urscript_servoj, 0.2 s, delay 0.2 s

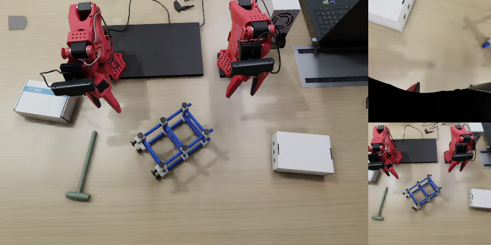R joints -4 -78 74 71 61, 123 -180 50, 37 1 -93, -43 -88 -18, 62. L joints -2 -84 65 83 -79, 115 190 77, 43 3 -90, 18 -98 5, 60. Camera 392 21 616, -35 1 -94, 5 100 0
servoj([-0.0626, -1.3534, 1.2988, 1.2450, 1.0699]) # right
rq_move(119) # right
servoj([-0.0352, -1.4701, 1.1372, 1.4561, -1.3778]) # left
rq_move(124) # left

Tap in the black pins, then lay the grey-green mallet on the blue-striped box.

servoj([-0.0370, -0.7551, 0.9491, 1.1207, 0.2464]) # right
rq_move(190) # right
servoj([0.0943, -1.0323, 0.6717, 1.5267, -0.7231]) # left
rq_move(202) # left
